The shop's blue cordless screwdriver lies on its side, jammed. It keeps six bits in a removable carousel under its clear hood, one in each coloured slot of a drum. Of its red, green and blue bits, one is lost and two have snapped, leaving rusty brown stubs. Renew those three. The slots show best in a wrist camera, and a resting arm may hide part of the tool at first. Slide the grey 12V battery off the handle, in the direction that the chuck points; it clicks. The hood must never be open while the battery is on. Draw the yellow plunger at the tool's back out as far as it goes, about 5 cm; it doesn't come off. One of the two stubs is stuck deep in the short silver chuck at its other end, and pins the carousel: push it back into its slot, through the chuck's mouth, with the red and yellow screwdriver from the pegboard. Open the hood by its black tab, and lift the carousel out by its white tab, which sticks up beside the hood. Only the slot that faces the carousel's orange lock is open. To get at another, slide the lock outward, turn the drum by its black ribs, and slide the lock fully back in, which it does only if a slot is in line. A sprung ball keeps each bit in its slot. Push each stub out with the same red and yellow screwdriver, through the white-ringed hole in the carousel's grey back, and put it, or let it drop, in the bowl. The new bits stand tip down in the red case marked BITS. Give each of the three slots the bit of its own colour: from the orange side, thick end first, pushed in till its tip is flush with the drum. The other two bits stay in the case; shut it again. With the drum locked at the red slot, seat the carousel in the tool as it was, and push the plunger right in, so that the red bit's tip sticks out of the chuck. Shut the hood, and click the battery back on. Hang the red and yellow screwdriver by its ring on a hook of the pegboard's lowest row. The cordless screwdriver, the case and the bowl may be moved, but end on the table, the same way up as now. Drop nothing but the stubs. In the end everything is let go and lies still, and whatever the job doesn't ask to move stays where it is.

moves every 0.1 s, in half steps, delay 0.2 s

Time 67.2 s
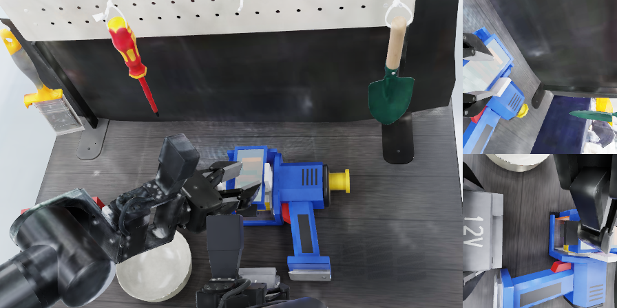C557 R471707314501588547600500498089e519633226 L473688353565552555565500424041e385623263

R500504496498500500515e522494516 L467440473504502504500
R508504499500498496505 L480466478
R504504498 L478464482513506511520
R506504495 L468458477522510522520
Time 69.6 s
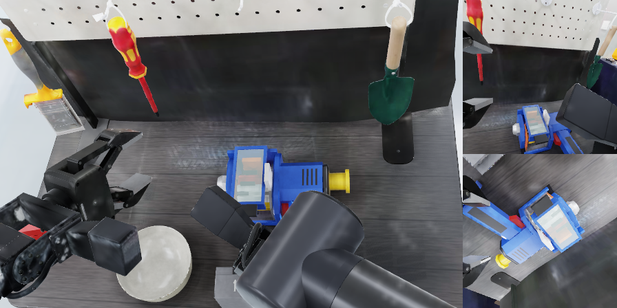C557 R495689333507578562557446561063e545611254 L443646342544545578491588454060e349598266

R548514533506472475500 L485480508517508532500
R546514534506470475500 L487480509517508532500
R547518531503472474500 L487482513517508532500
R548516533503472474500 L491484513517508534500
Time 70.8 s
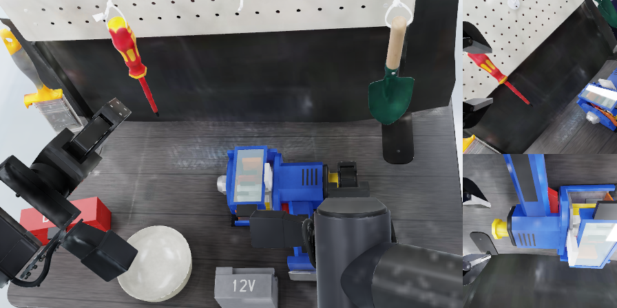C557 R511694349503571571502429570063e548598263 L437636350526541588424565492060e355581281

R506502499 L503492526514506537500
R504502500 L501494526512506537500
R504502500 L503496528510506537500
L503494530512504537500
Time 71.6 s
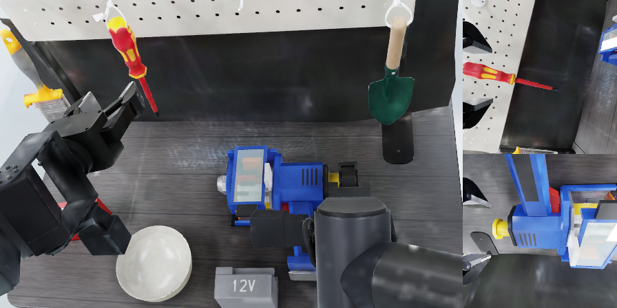C557 R512694349503571571502429570063e548598263 L438635359513537592402519506060e364571289

L504492518506502521500
L504496516506504521500
L501496514506502516500
L499498508503500508500
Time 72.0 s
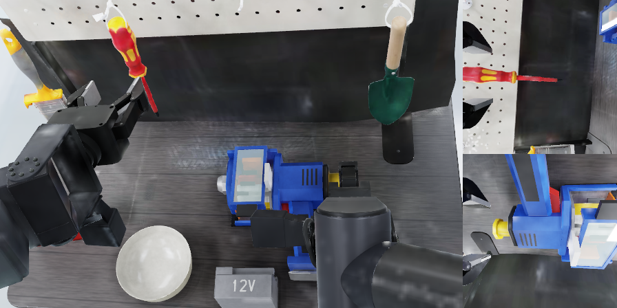C557 R512694349503571571502429571063e548598263 L439635362509536593400504508060e367569291

L498498504
hold
hold
R502520518500500500492 L501508530
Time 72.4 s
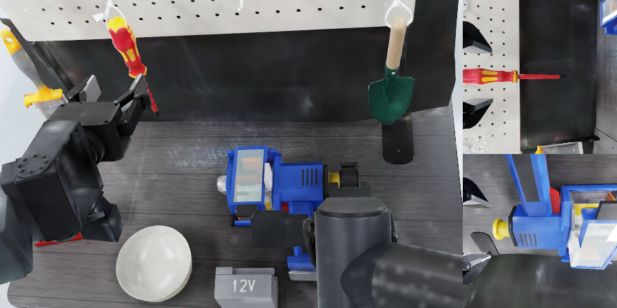C557 R512694349503571571502429571063e546599264 L439635363508535593400501509060e369568292

R502542536500500500492 L506516558
R501536530500502500494 L503514550
R503532526 L504512540500500500488
R501534534 L504516540500500500488
R500520524500500500460 L504516542500498500492
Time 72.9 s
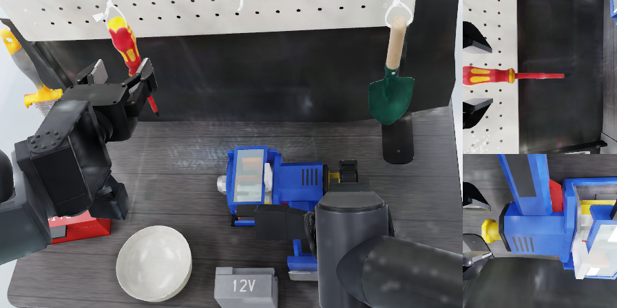C557 R512702355503571571503429571056e540602265 L440637373509535593400500509056e373570293

R501504508500500500460 L504518540
R500498502500500502460 L502510524500500500460
R500500500500500502466 L501504506500500500460
R500500500500500500466 L500502500500500500465
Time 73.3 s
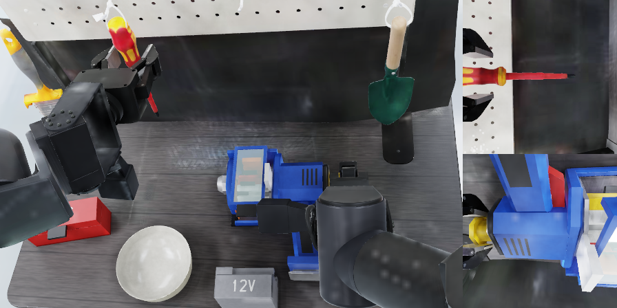C557 R512705358503571571502429571036e536605266 L440640381508534594400500509036e376572294

R498500500500500500466 L500502500500500500477
L502502500500500500477
R500500500 L502502498500500500477
R518500500
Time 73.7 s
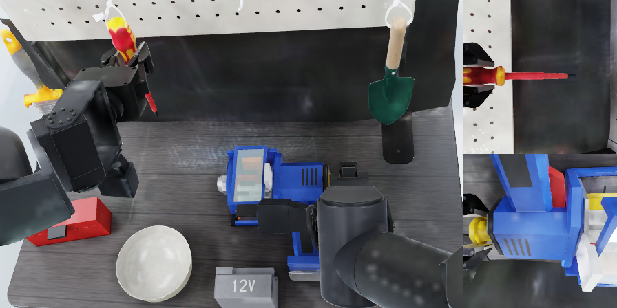C557 R512705358503571571502429571036e536604266 L440640381508534594400500509024e377572294

R538500498
R550498499
R544498498
R532500499
R520500500
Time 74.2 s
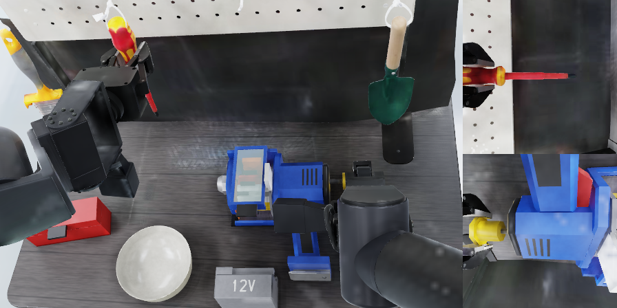C557 R519705358503571571503429571036e539604265 L440640381508534594400500509024e377572294

R518500500
R520500500
R522500500
R522500500
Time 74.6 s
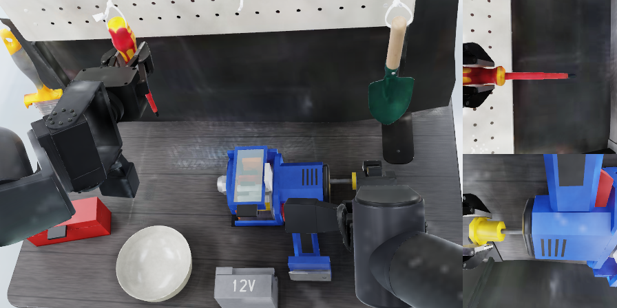C557 R522705358503571571502429571036e541603264 L440640381508534594400500509024e377572294

R522500500
R522500500
R516500498
R512500499
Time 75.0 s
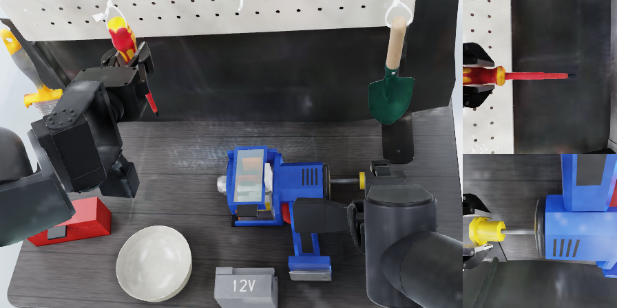C557 R525705358502571571502429571036e542603264 L440640381508534594400500509024e377572294

R508500499
R506500499
R506500499
R506500499
R506500499
R506500499
R504500500
R504500500
R504500500
R504500500
R504500500
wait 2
R502500500500502500534 L499490494
R502500500500502500534 L499478488
R498498500500500502529 L496474482
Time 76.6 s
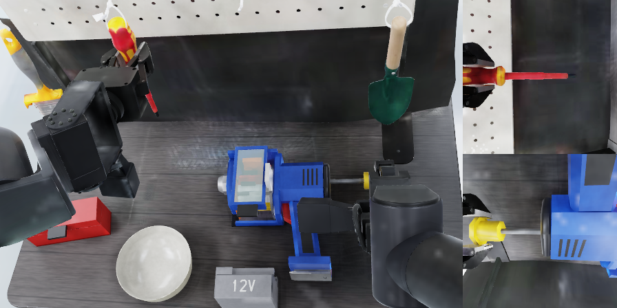C557 R527705357504571571503429571038e543603263 L440640380508535593400500508024e376572294

R484498502500498502511 L496472480
R482478482 L496478476
R478458462 L493484475
R478446456503498506500 L492490461
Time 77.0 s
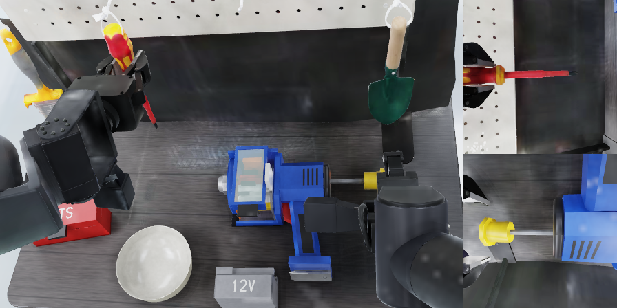C557 R529703355506571570503430571068e546601262 L440638374508535593400499509024e373570293

R474446456503498508500 L489490451
R456454464504506518500 L484508457497492486490
R441460476507516529500 L479524472491484473490
R432468481507518533500 L477532488487480469490
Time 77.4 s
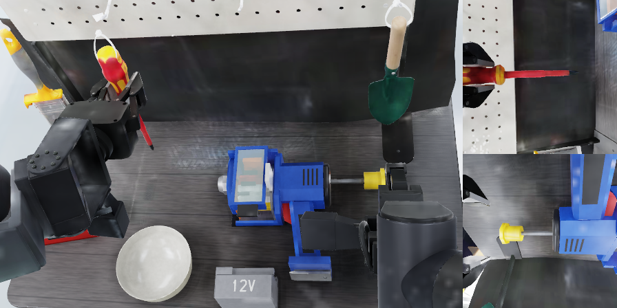C557 R528694345505570571508429570068e556597257 L439639363509536593400503508024e370571292

R438474482507520533500 L480532500487480469490
R438474484507520533500 L481526510489480469490e484544481
R440474482507520533500 L479528510489480469490e486544481
R440476484509522533500 L477528510489478469490
